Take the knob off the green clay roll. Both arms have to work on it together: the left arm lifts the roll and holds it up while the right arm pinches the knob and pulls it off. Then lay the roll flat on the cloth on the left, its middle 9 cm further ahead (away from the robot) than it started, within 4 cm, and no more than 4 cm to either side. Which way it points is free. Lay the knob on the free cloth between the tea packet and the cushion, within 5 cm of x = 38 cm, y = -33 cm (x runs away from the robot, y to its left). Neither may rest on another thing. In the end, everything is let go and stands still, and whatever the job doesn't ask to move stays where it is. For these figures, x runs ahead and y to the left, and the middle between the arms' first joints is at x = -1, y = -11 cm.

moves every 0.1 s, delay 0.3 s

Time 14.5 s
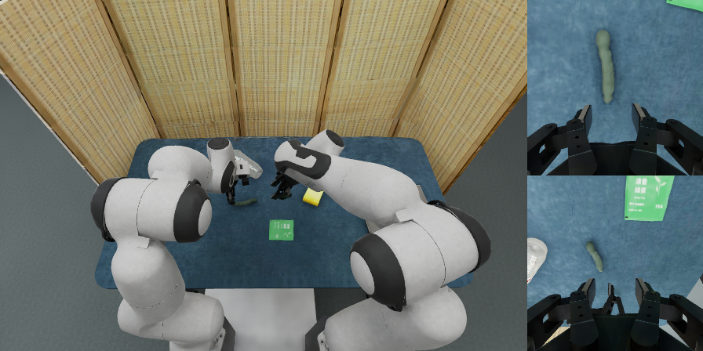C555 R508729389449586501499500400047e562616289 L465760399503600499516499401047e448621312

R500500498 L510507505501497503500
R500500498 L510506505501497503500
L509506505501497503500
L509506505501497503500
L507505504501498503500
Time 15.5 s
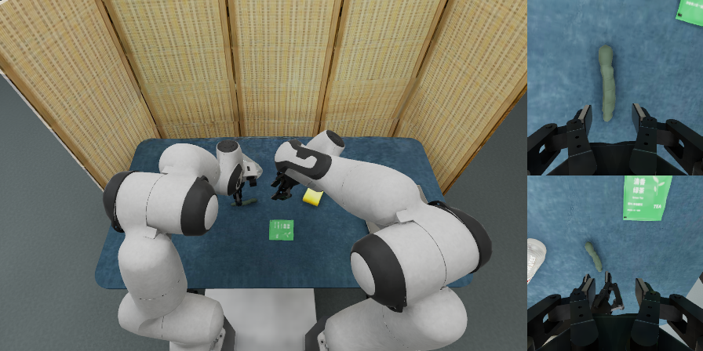C555 R508729388449586500499500400047e562616288 L471765400502600499521498402047e450624317

L502500503501499503500
L502500502501499503500
L502500503501499503500
L502500503501499503500
L502500503501499503500
L502500503501499503500
L502500503501499503500
L502500502
L502500501
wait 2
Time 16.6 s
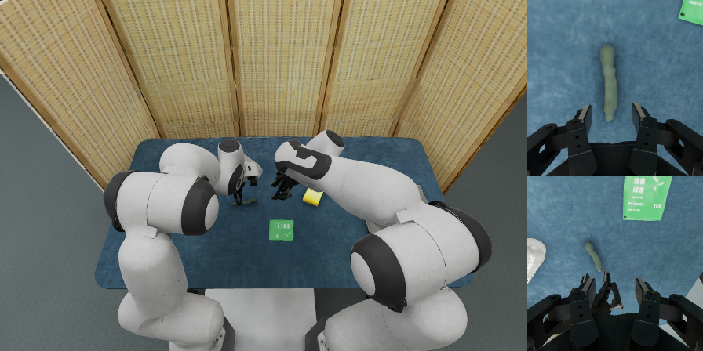C555 R508729388449586500499499400047e562616288 L471765401501600500521499402047e450624317

hold
hold
L499510501
L499517501
L499520501
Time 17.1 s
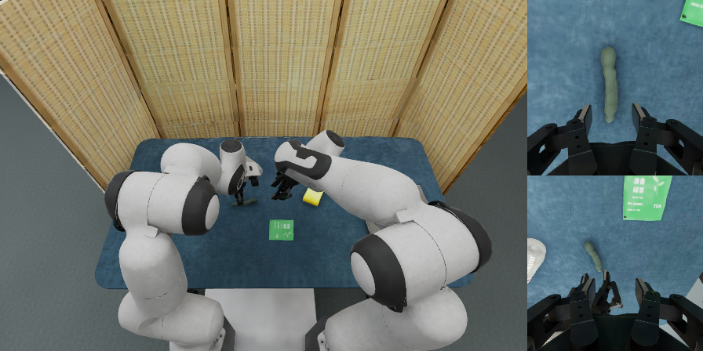C555 R508729388449586500499499400047e562616288 L472765401500600500521500402047e450625318

L499522501
L499519501
L498516502
L498512502
L498510502
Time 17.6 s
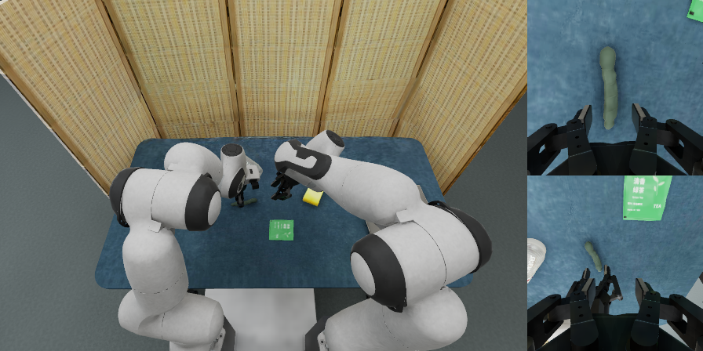C555 R508729388449586500499499400047e562616288 L472770401500600500521500402047e451627321

L497509502
L497509502
L497508502
L497506502
L497503502
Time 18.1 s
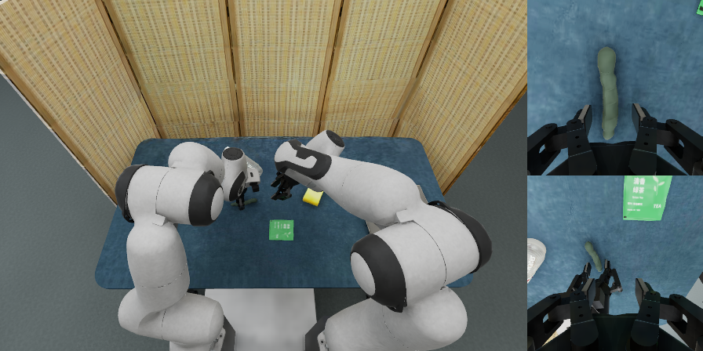C555 R508729388449586500499499400047e562616288 L472775401500600500521500402047e451629324

L497501502500500500460
L497500502500500500460
L497499502500500500460
L497500502500500500469
L497500501500500500483
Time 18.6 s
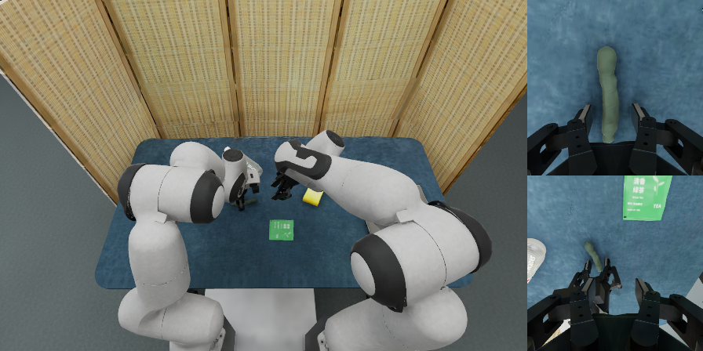C555 R508729388449586500499499400047e562616288 L472777401500600499521500402038e452630326

L497500501500500500486
L497500501500500500486
L497500501500500500486
L497500501
L497500501
L498499501
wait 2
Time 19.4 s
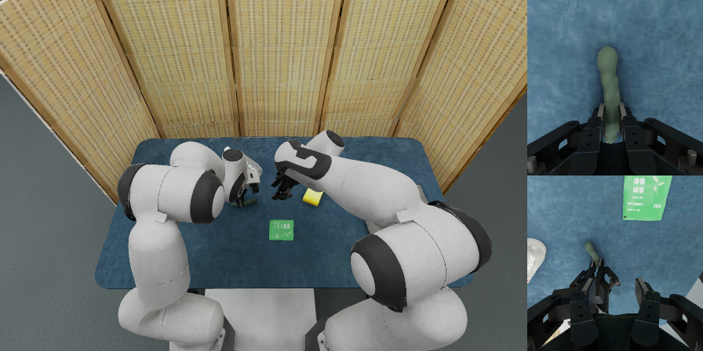C555 R508729388449586500499499400047e562616288 L472777401500600500522500402014e452630326

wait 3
L500488500500502500490
L500476499500504500490
R496505509500500501500 L500462498500508500490
R492510518500500503500 L499449495500512500490
R489513524500499504500 L499445492500513500490
R481522529500499505500 L497444489500513500490
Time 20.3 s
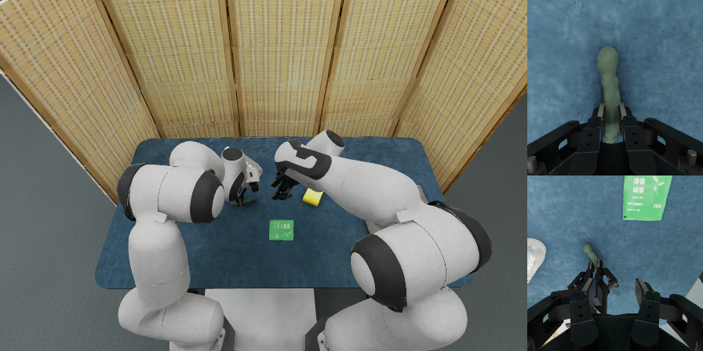C555 R508729388449586500499499400047e562616288 L472777402500600500521500402014e451630326

R477528531501499506500 L496449486499512500490
R476531530501499506500 L495457483499510499490
R478528526501499505500 L495467482499508499490
R479524520501499504500 L497479483499505499490
R481519516502499504500 L498488483499503498490
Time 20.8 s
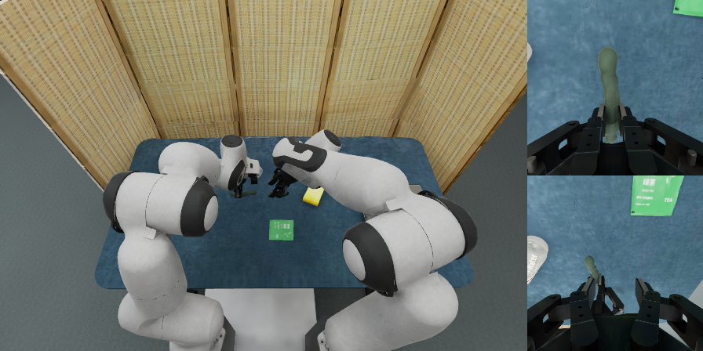C555 R504733393446584500499499400047e560618295 L472760404499600501506501400014e450624316

R483515512502499504500 L499493483
R485512510502499503500 L499495484
R487511509502500503500 L499494485
R487510509502500503500 L500493486
R487510509502500503500 L500493486
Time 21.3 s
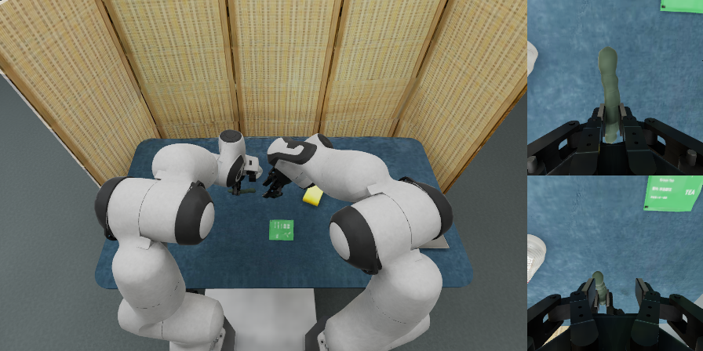C555 R499741397444583499500498400047e557621305 L471755403498600501501501400014e449621311

R488511509502499503500 L500493486
R489510509502500502500 L499493487
R491508509 L499493489
R492505509 L499494490
R493503508 L499495492
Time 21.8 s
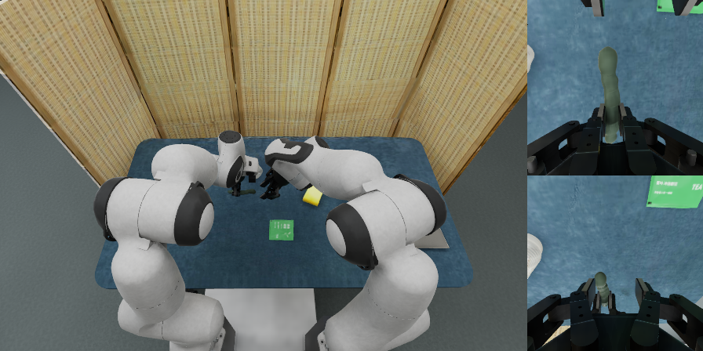C555 R497744397443582499500498400047e555622307 L471755402499600500501500400014e449621311

R493502508502500502500 L499496494
R493503508 L500497496
R494503507 L500499497
R494503507 L500499498
R494503507 L500499498
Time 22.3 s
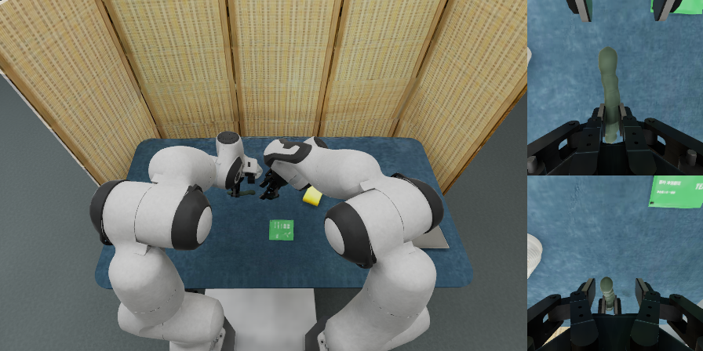C555 R496745398443582499500498400047e555623308 L471753400500600500500500400014e448620309

R494503507 L500499498
R494503507 L500499498
R494503506 L500499498
R496503505
R498502503
R499501502
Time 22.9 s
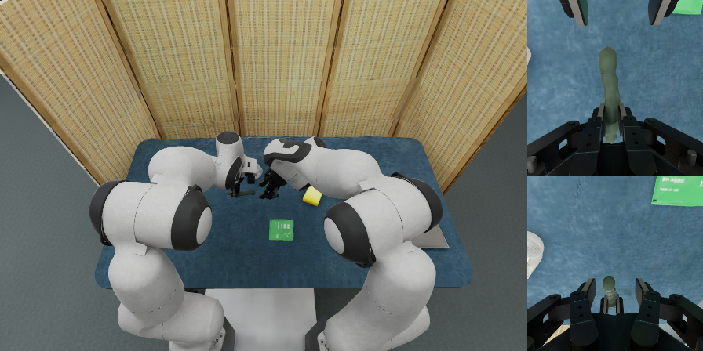C555 R496745399442582500500499400047e555623308 L471753400500600500500500400014e448620308

hold
hold
hold
hold
R492505502
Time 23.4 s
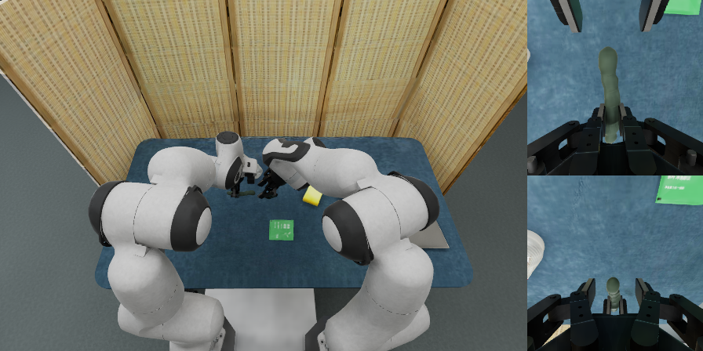C555 R495746399442581500500500400047e554624310 L471753399500600500500500400014e448620308

R483512503
R478518503
R476523502
R481522502
R486518502
R493511503
R497504503
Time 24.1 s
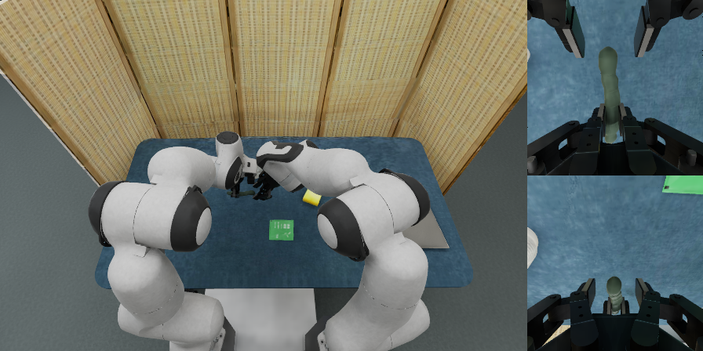C555 R489750400441581500500500400047e552626313 L471753399500600500500500400014e448620308

R499499503500500500460
R500497502500500501460
R500497501500500500460
R501498500500500500470
R501499500500500500485
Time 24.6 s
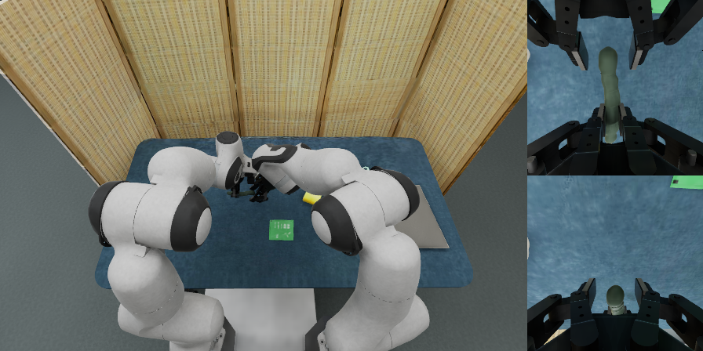C555 R486754400442581500500500400038e550628316 L471753399500600500500500400014e448620308

R501499500500500500485
R501499500500500500485
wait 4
R506498500
R511498500
R520497501
R529497501
R536496502
R540496502
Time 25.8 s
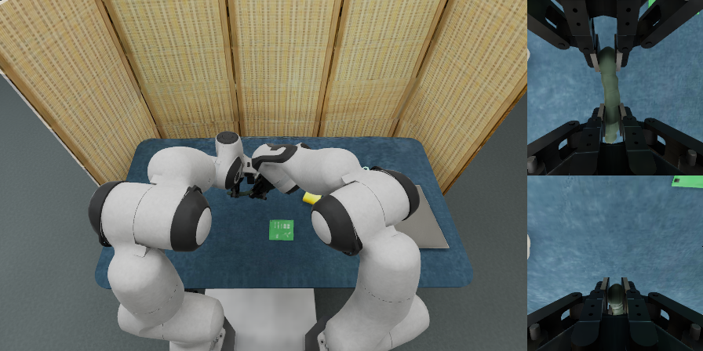C555 R486754401441581500500500400015e550628316 L471753399500600500500500400014e448620308

R538495499 L498501500
R525494493 L498501500
R518492489 L498501500
R514492488 L498501500
R513492488 L498501501
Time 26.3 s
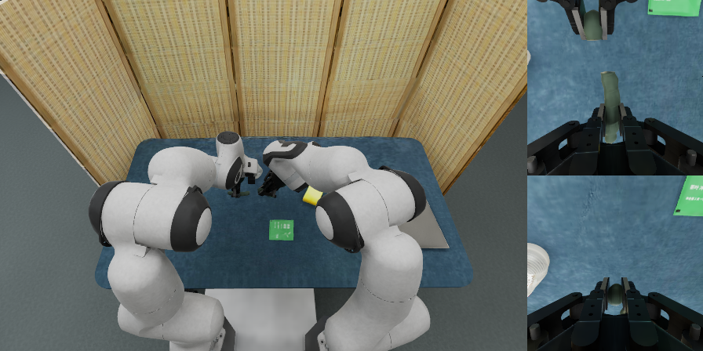C555 R496755404441581502498501400015e553628317 L471753399500600500500500400014e448620308

R515492488 L498501501
R516493489 L498501501
R517493489 L498501501
R516493489 L498501501
R513494488 L498501501
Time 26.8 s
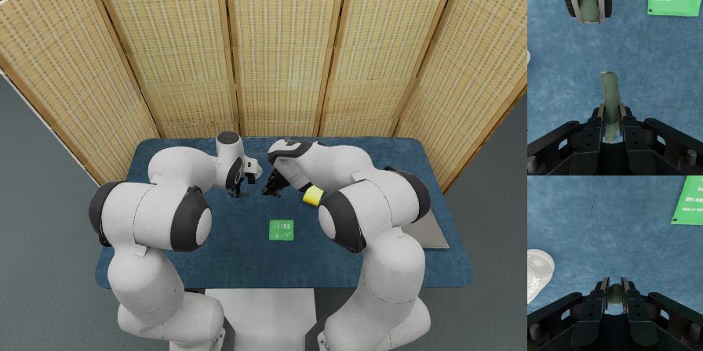C555 R499754404441581502498501400015e554628316 L471753399500600500500500400014e448620308

R510494488499497499490
R508494487499497499490
R507494487498497499490
R507494487498498499490
R507494488
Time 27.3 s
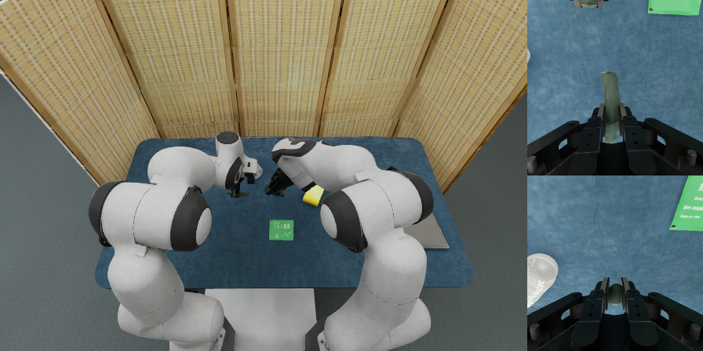C555 R502754405441581502498501400015e555627316 L471753399500600500500500400014e448620308

R507494488
R507494488
R507495488
R507495488
R507495489
R506495491
R505496492
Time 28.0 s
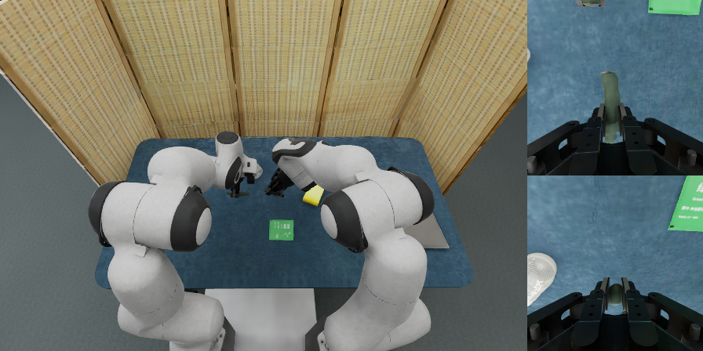C555 R502754404441581502499501400015e555627316 L471753399500600500500500400014e448620308

R505496492
R505497492
R505497492
R505497493
R505496493
R505496493
R504496493
R504496493
R504497493
R504497494
R503497495
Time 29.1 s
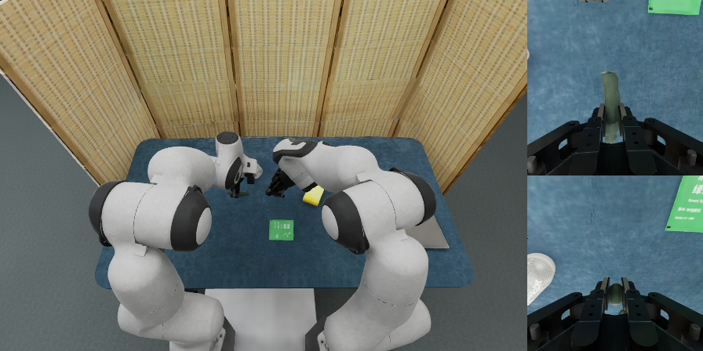C555 R503753403441581501499501400014e555626315 L471753399500600500500500400014e448620308

R502498496
R501499497
R501499498
R501500498
R501500498
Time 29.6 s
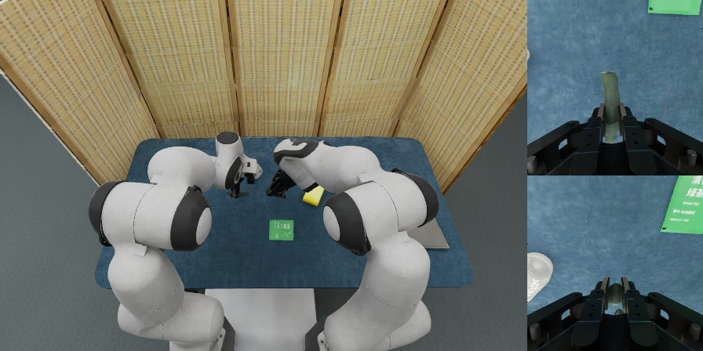C555 R504753402441581500500501400014e556626314 L471753399500600500500500400014e448620308

R515500492 L488500504
R528500486 L477500509
R529499486 L476500510
R536499482500500497490 L469501512
R539499480501499496490 L465503514
R541499478501499494490 L462503515
R543500476501499494490 L459505516
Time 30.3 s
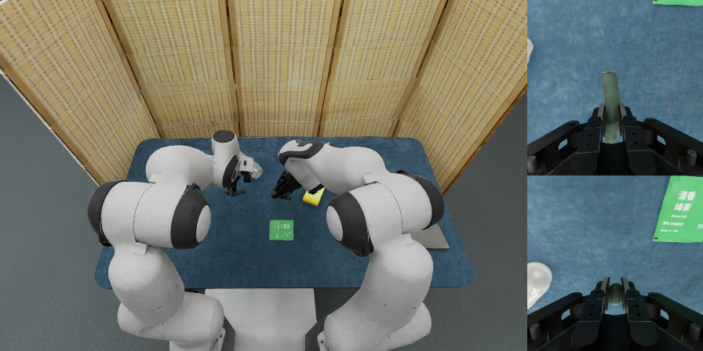C555 R510753399442581500499499400014e558625312 L466753402500600500500500400014e447620309

R545501476501499493490 L459505516
R545502477501499493490 L461506516
R545505478502499493490 L462508516
R545506480502499493490 L462510516
R544508480502499492490 L463511515
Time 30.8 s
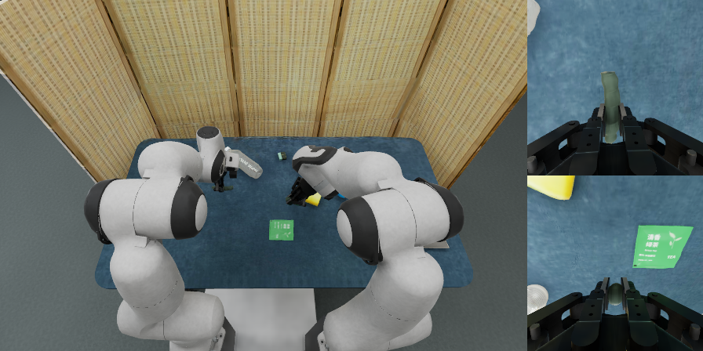C555 R525754392447585499499498400014e561621306 L453754407500600501500501400014e445622313

R544510481502499492490 L464515515
R544512481502500492490 L465517516
R543514482502500493490 L467519516
R541519483502499493490 L471523516
R540523484502499493490 L474527515
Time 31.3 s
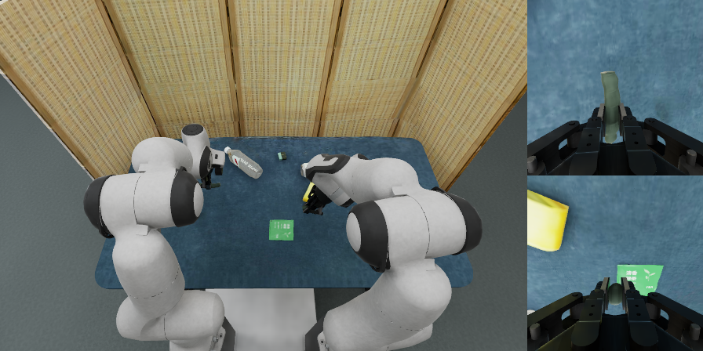C555 R542757384455589498500498400014e565619301 L438758413499600500500500400014e441625319

R536524486502499493490 L478528513
R530531489502499494490 L484530511
R526538493502499496490 L488532510
R518539498501499497490 L493527508
R512538502 L496523506
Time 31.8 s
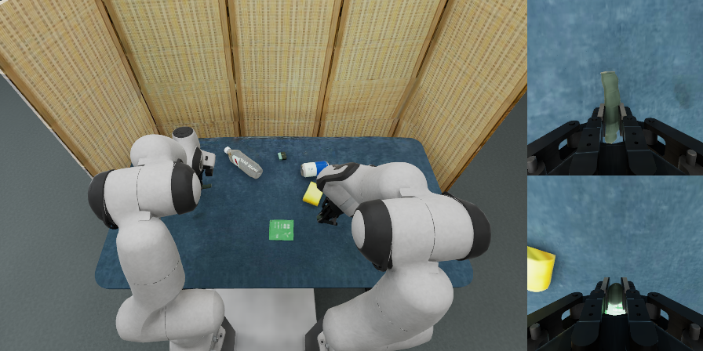C555 R556764376461592499499499400014e567619301 L428767417498600499499499400014e438630327

R506528505 L497513505
R502519509 L498505504
R500511512502500500533 L498499504502499499533
R499506513502501500533 L498497503502499499533
R500505512502501500533 L498498502502499498533
